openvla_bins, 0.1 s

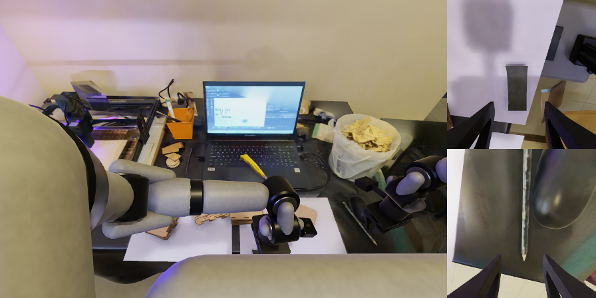R 425 219 624, 0 70 71, 95 -22 22, 39. L 112 262 585, 1 70 72, 17 70 -69, 47. Base. Camera 653, 0 -70 -72

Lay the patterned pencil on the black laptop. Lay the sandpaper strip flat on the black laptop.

128 126 130 129 128 128 63 128 127 130 130 129 128 122 128 128 128
